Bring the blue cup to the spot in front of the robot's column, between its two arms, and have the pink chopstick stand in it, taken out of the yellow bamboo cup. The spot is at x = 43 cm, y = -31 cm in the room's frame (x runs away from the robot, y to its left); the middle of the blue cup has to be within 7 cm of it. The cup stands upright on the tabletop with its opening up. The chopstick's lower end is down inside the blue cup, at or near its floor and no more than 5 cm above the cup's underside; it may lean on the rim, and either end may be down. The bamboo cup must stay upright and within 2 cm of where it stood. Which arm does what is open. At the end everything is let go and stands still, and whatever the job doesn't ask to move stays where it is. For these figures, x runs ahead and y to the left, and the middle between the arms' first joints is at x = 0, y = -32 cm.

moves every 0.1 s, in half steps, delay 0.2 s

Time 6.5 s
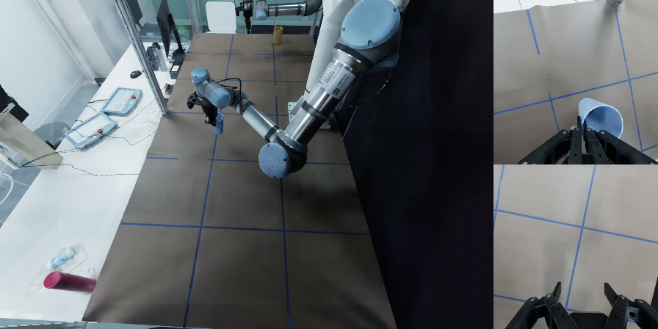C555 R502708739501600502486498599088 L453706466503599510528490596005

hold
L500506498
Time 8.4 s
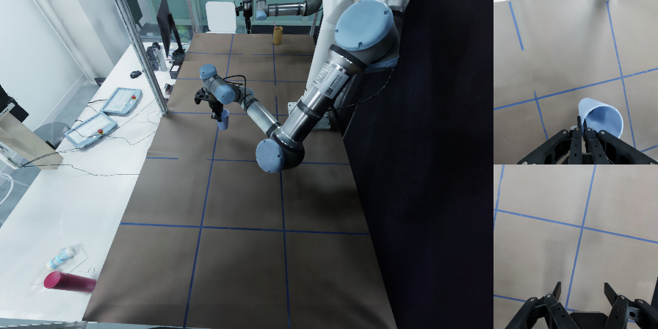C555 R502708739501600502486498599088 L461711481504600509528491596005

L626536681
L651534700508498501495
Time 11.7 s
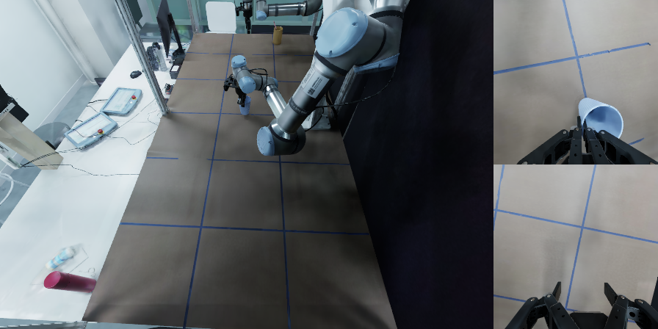C555 R502708739501600502486498599088 L492724526504599513527487595005

L504514501
L504514501
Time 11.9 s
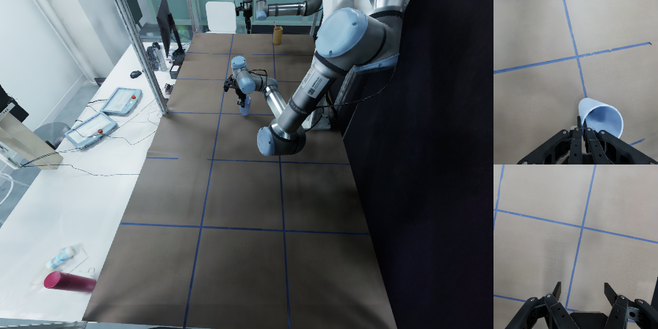C555 R502708739501600502486498599088 L492725526504599513527487595005

L504512501
L504512501
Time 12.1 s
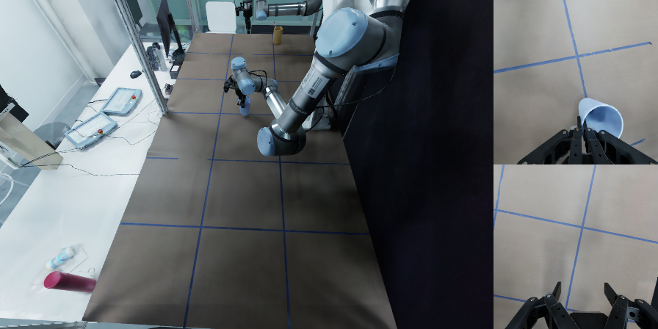C555 R502708739501600502486498599088 L492726526504599514527486595005

L504510501
L504510501
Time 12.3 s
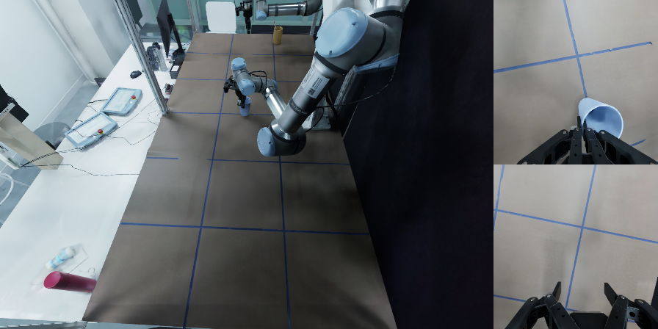C555 R502708739501600502486498599088 L492727526504599514527486595005

L504510501
L502510500
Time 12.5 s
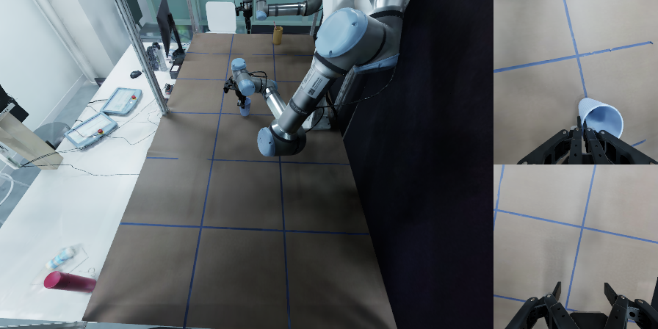C555 R502708739501600502486498599088 L492727525504599514527486595005

L502510500
L502512500
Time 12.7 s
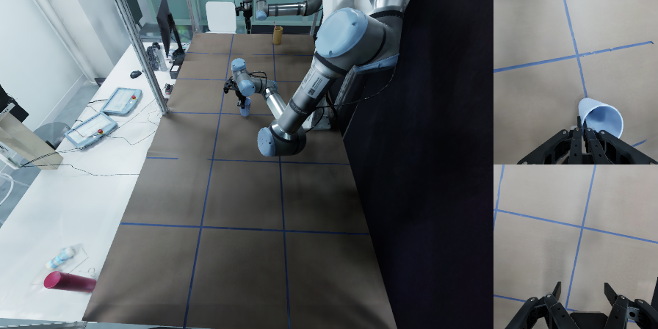C555 R502708739501600502486498599088 L492728525504599514527486595005

L502512500
L504512501
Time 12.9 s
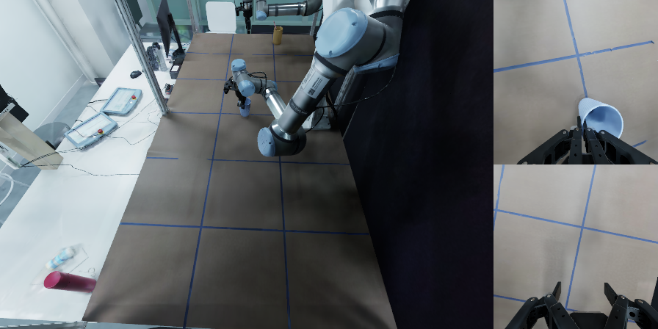C555 R502708739501600502486498599088 L492728525504599514527485595005

L504508501
L504506501
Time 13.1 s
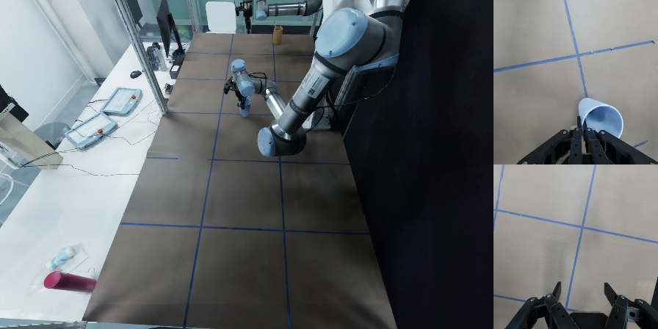C555 R502708739501600502486498599088 L492729525504599514527485595005

L504504501
L502504500
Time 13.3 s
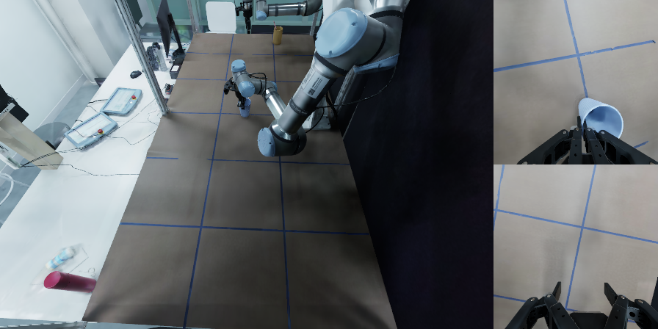C555 R502708739501600502486498599088 L492729525504599514527485595005

L502504500
hold
hold
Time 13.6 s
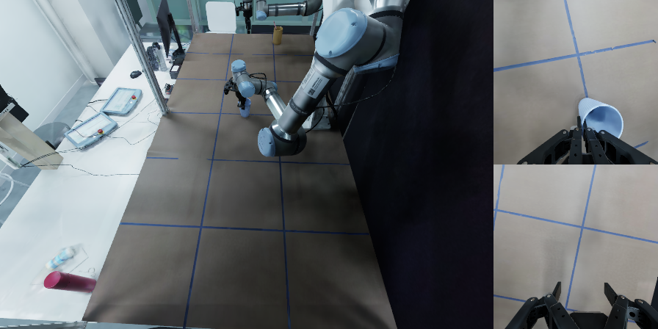C555 R502708739501600502486498599088 L493729525504599514527485595005

hold
hold
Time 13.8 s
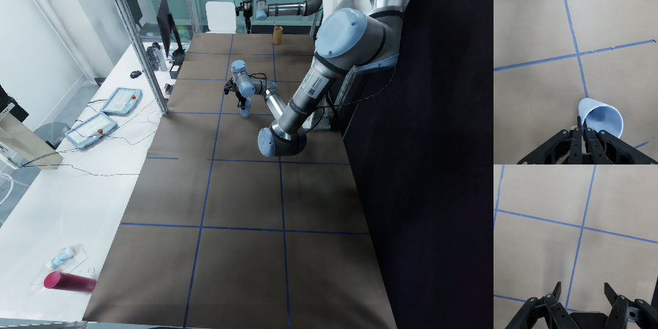C555 R502708739501600502486498599088 L493730525504599514527486595005

hold
L500498500500500498530
L500498500500500498530
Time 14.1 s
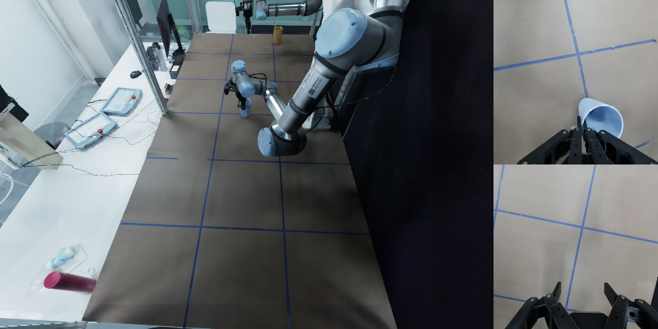C555 R502708739501600502486498599088 L493730525504599514527486595005

L500498500500500498530
L500498500500500500530
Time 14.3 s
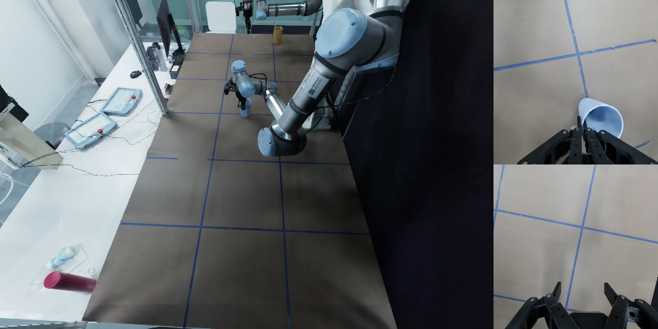C555 R502708739501600502486498599088 L493730525505599514527486595005

L498498500500500500520
L498498500500500500505
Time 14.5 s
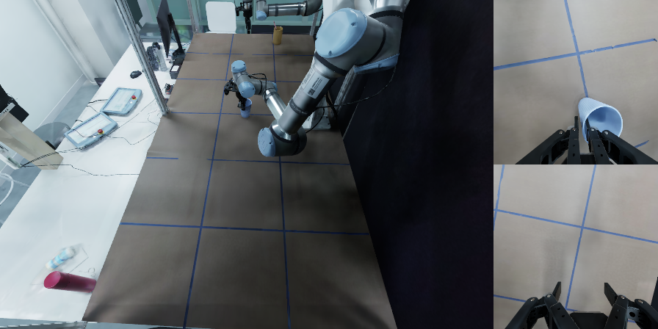C555 R502708739501600502486498599088 L493730525505599514527485595015

hold
hold
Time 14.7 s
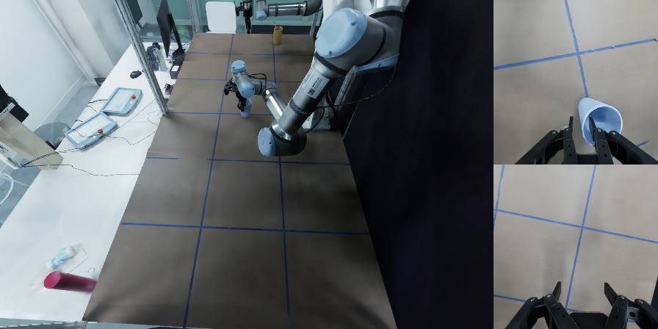C555 R502708739501600502486498599088 L493730525505599514527485595035

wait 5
L500470498500500500510
L499440496500500500510
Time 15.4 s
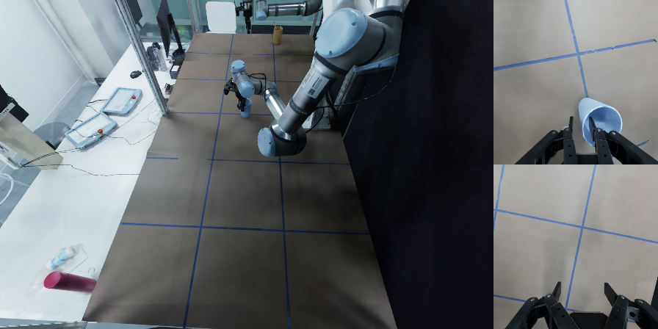C555 R502708739501600502486498599088 L493730525505599514527485595034

L497400483500502500510
L495368469500502500510
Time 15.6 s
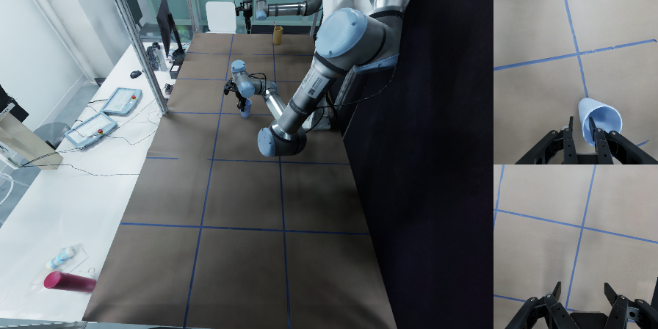C555 R502708739501600502486498599088 L493729525505599514527485595034

L494358440
L495354414
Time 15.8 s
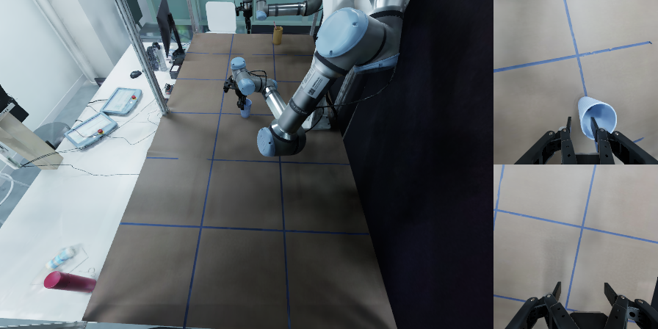C555 R502708739501600502486498599088 L493724525505599514527485595043

L495360391
L493364377
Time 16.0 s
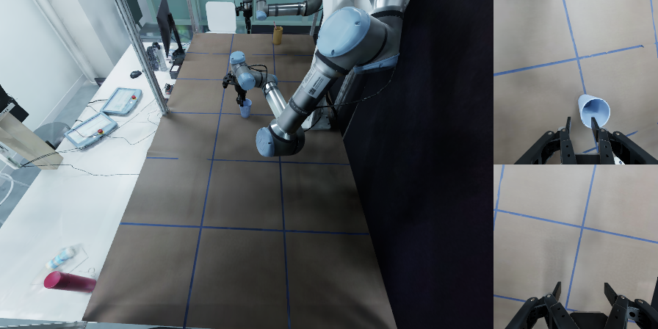C555 R502708739501600502486498599088 L492717523505599514527485595044

L497398404
L495400400
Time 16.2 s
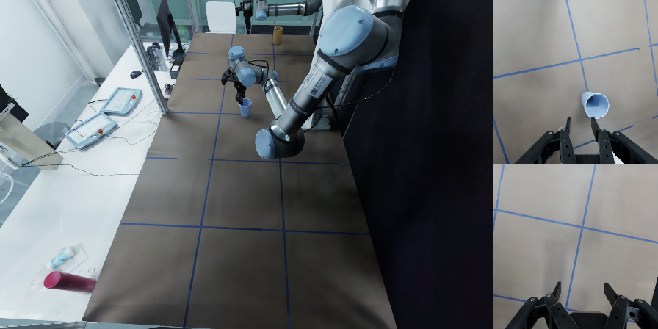C555 R502708739501600502486498599088 L492706516505599514528485595044

L496398398
L496388387
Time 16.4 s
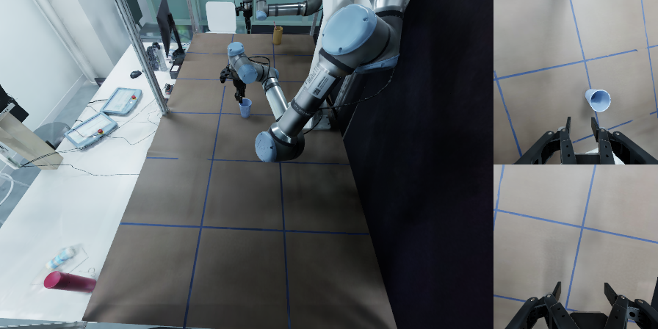C555 R502708739501600502486498599088 L491700511505599514528485595044

L493378377
L494374373
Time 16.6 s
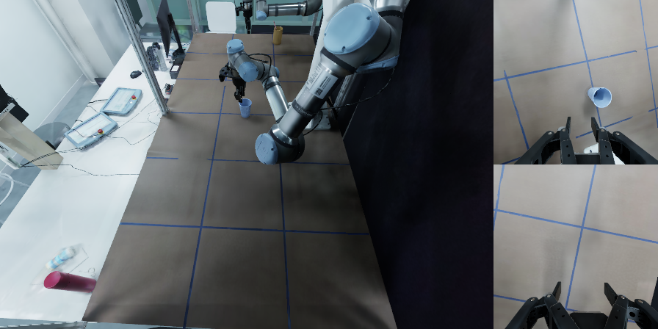C555 R502708739501600502486498599088 L491693504505599514528485595044

L495370369
L495402400
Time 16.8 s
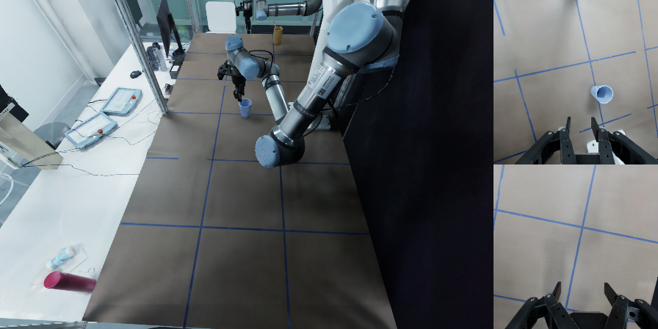C555 R502708739501600502486498599088 L490686497505599514528485595044

L496400398
L496398396
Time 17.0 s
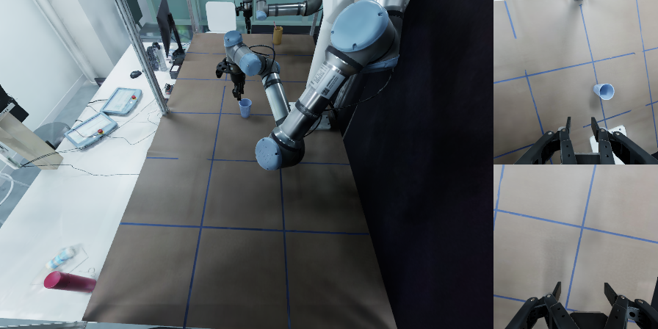C555 R502708739501600502486498599088 L490678489505599514528485595044

L496420418
L498442441
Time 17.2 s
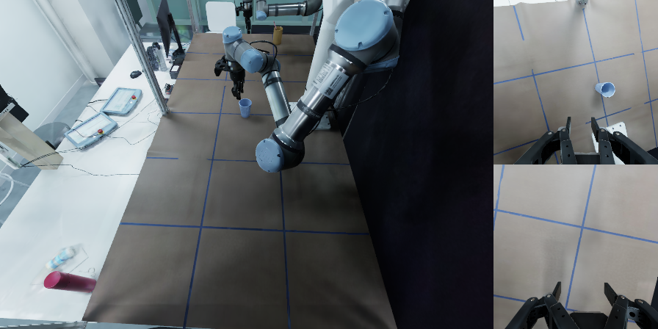C555 R502708739501600502486498599088 L490672483505599514528485595044

L500468465
L501484482
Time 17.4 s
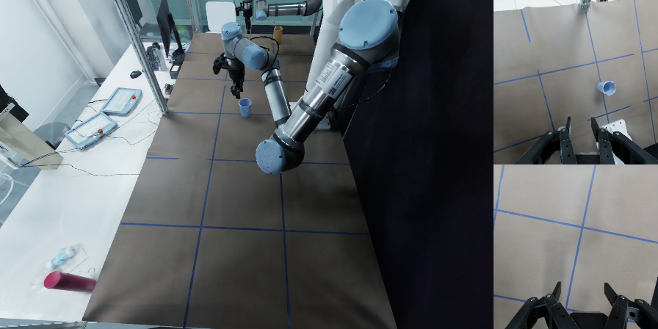C555 R502708739501600502486498599088 L489667478505599514528485595044

L502494490
L501498494
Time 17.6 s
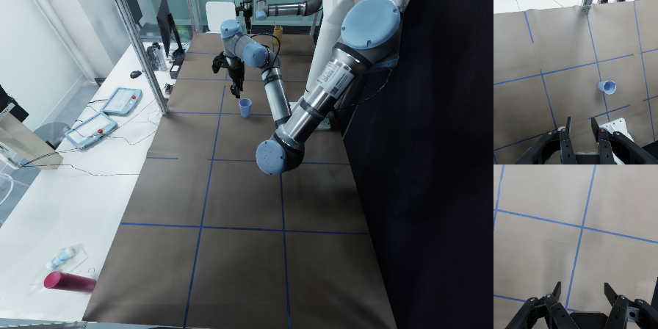C555 R502708739501600502486498599088 L489664476505599514528485595044

L501500496
hold
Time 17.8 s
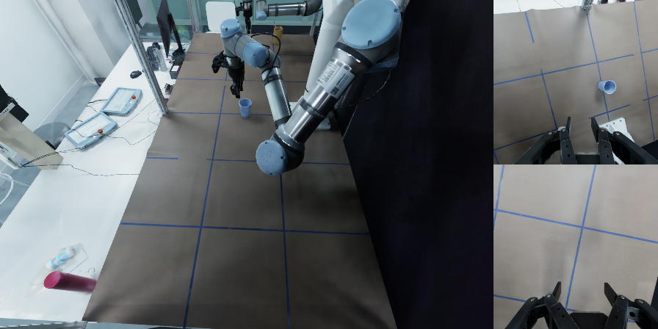C555 R502708739501600502486498599088 L489664475505599514528485595044

hold
hold
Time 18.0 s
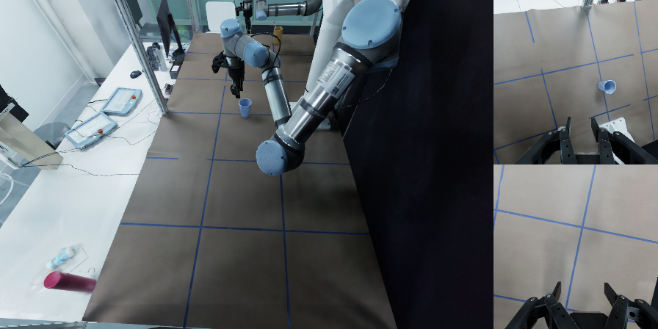C555 R502708739501600502486498599088 L489663475505599514528485595044

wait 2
R508500512502500498500
R533498540512502490500
R571494582522504480500
R620486623533506465500
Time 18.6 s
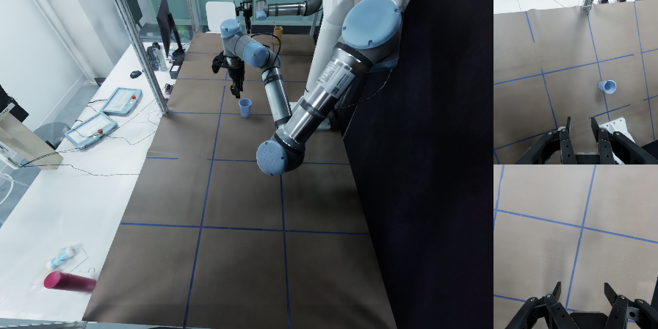C555 R502708739501600502486498599088 L489664474505599514528485595044

R670472652541506450500
R712454666543506439500
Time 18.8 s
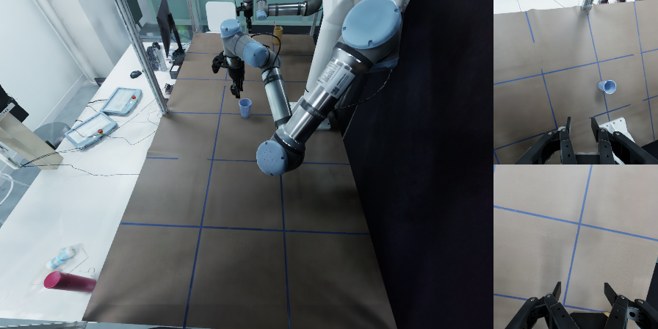C555 R505708743505600506486494599088 L489664475505599514528485595044

R678458629533504449500
R694444618531504442500
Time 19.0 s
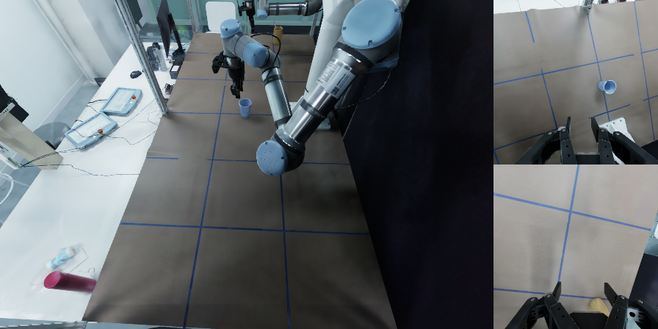C555 R511708749511599512487489599088 L489664475505599514528485595044

R696434600525504441500
R690430585521504441500
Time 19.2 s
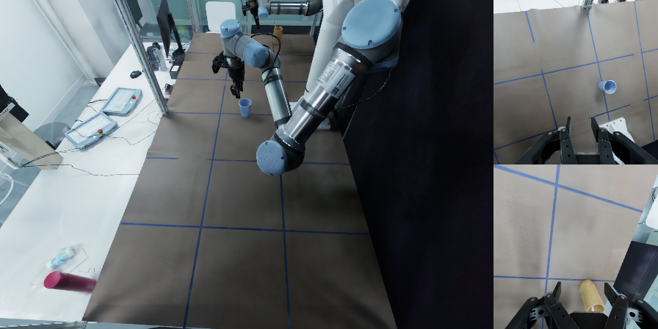C555 R526705761526594522486481597088 L489664475505599514528485595044

R659438563515502450500
R611454540508502465500
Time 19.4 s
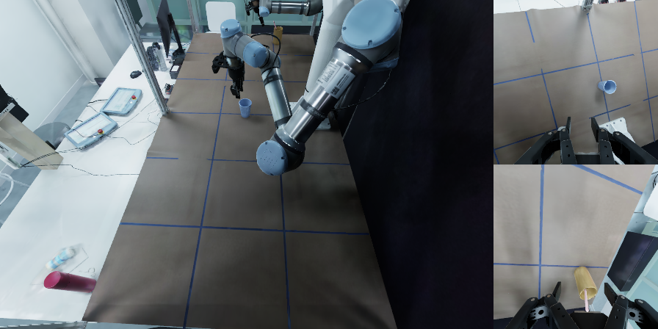C555 R537701767537589527485477596088 L489664475505599514528485595044

R567470522504500478500
R537484511502500488500
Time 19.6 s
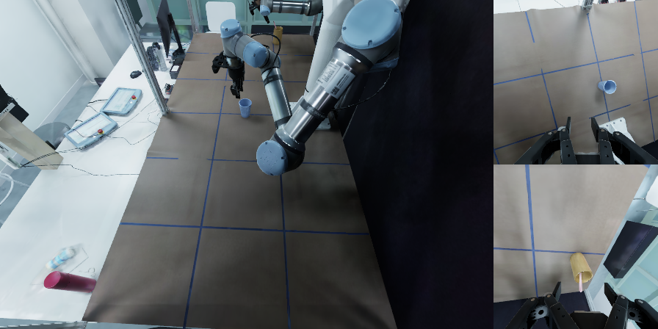C555 R548697772547583530483475595088 L489664475505599514528485595044

R517492505501500494500
R509496504
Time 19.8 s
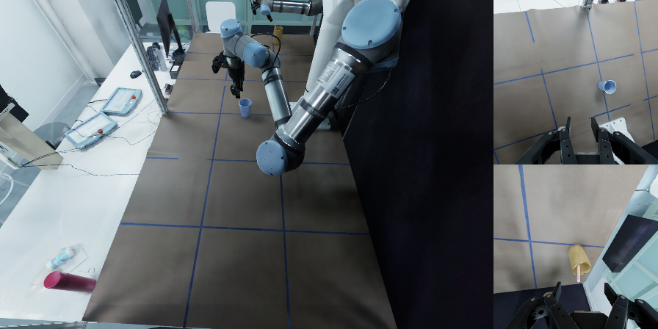C555 R552695773551581531482475595088 L489664475505599514528485595044

R504498503
R502498500
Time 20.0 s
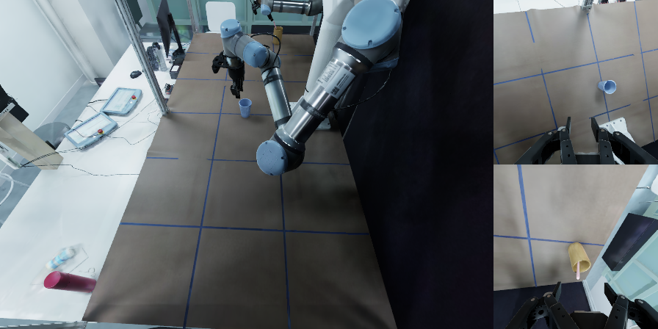C555 R554695774552579531481475595088 L489664475505599514528485595044

hold
hold
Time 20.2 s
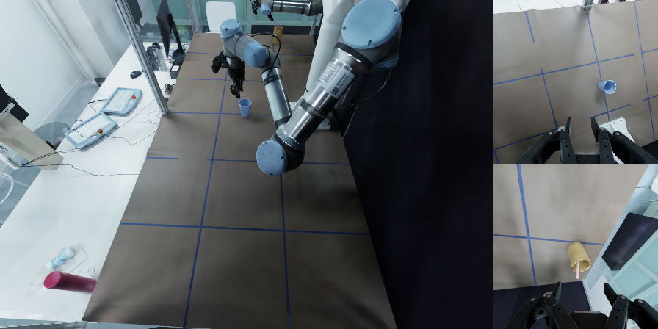C555 R554694774553579531481475595088 L489664475505599514528485595044

hold
R504512501500500502460
R508522501502500502460
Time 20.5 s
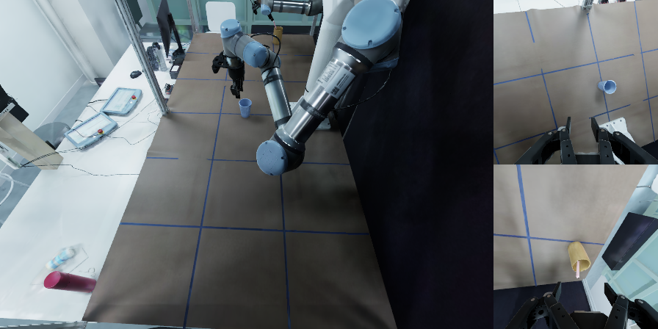C555 R554694774553579531481475595088 L489664475505599514528485595044

R512534500502500502460
R514542500502500502490
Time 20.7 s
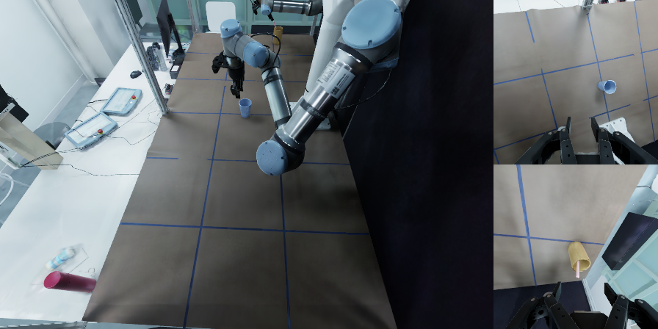C555 R554694774553579531481475595088 L489664475505599514528485595044

R518546501501500504467
R516540501502500502481
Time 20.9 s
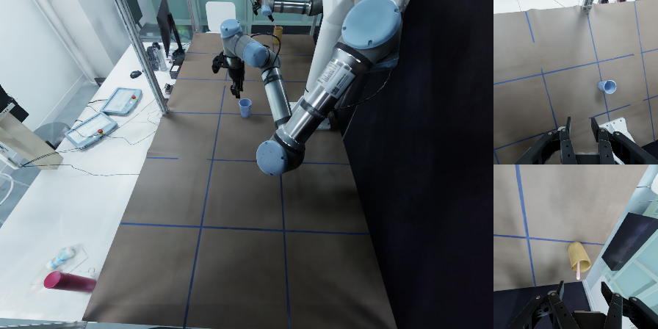C555 R555696774552579531481475595071 L489664475505599514528485595044

R517538505502500502495
R519538507
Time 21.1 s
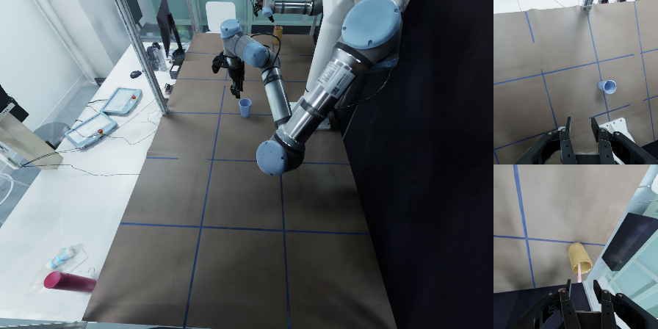C555 R556699774552579532481474595049 L489664475505599514528485595044

R520540512502498502500
R522542512
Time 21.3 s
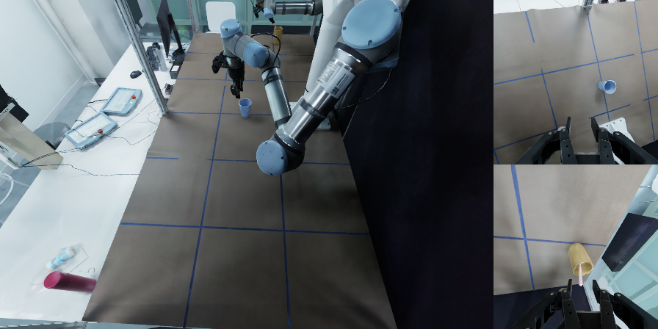C555 R557701774551580532481474595046 L489664475505599514528485595044

R524542514
R520536512502500502500
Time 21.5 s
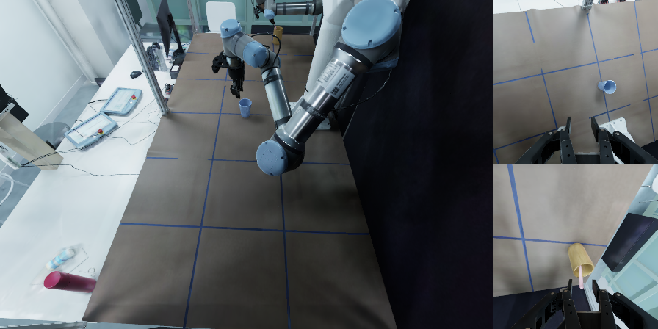C555 R558703775551580533481474595045 L489664475505599514528485595044

R518532511
R516528511
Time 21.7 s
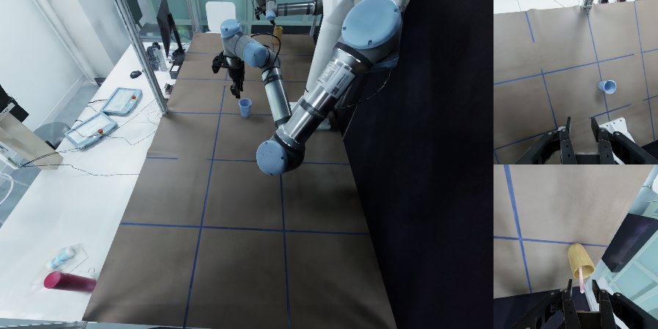C555 R560706776551580533481473594045 L489664475505599514528485595044

R511522508500500502460
R507516505500500500460
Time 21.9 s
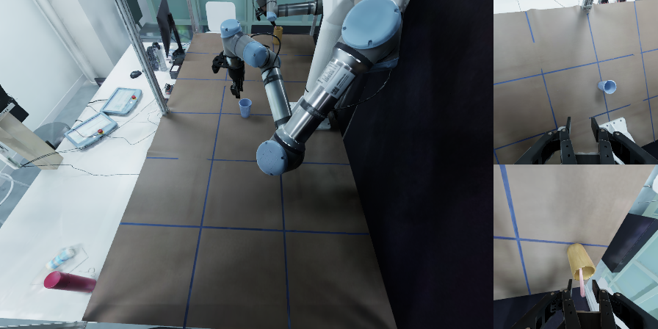C555 R561707776550580533481473594045 L489664475505599514528485595044

R504510503500500500460
R502506500
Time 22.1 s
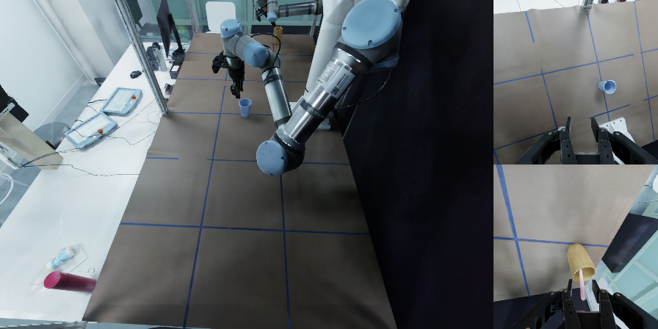C555 R562709777550580533481473594045 L489664475505599514528485595044

R502504500500500500465
R502502500500500500479
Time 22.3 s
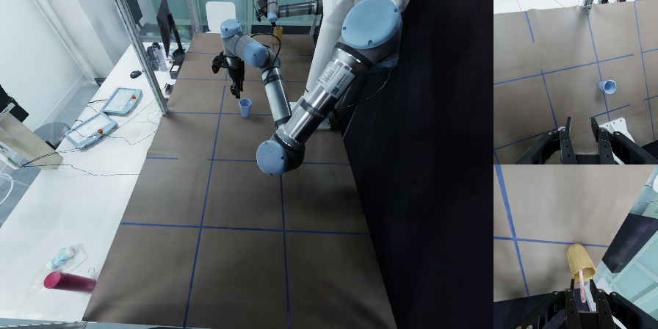C555 R562709777550580533481473594028 L489664475505599514528485595044

R500502500500500500492
R500502500500500500492
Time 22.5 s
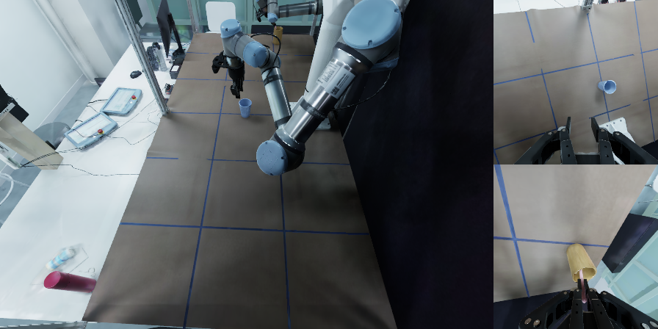C555 R562709777550580533481473594009 L489664475505599514528485595044

R500502500500500500492
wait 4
R498486498
R495472493
R485426483
R474384475
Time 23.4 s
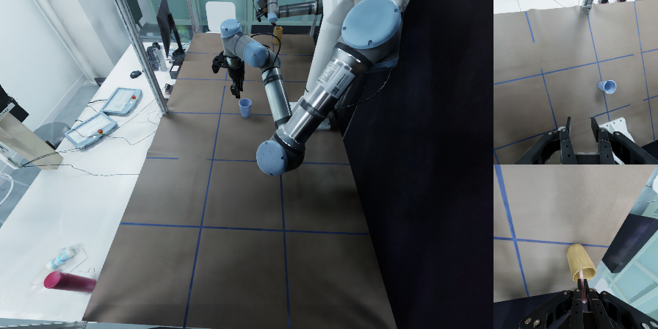C555 R562710777550580534481472594009 L489664475505599514528485595044

R470348474
R474324477
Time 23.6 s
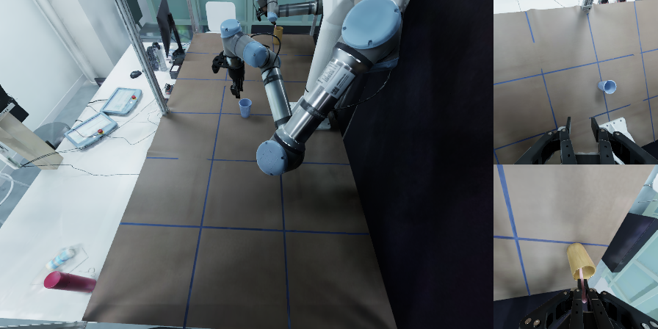C555 R562706777550580533481473594009 L489664475505599514528485595044

R481358482
R486352485
